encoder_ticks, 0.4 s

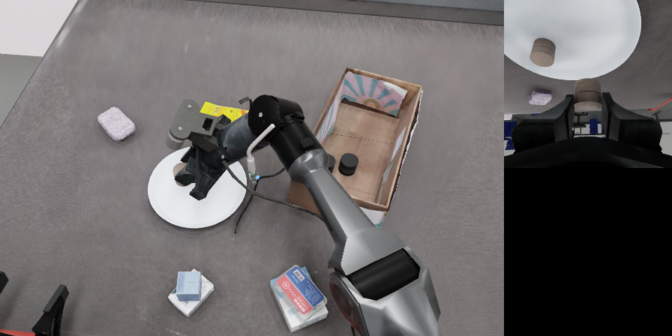R joints 31 138 -137 37 68 -59, 431 113 102, 7 68 -73, -99 11 2, 33. L joints -5 1 2 -10 7 14, 198 282 125, 99 -10 -8, 10 99 6, 86. Camera 11 -50 704, 59 6 -81, 10 -99 0
2404,3613,494,2474,2817,1381,33,1997,2057,2070,1939,2124,2212,86

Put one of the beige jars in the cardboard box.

2400,3618,464,2469,2832,1394,27,1997,2057,2070,1939,2124,2212,86
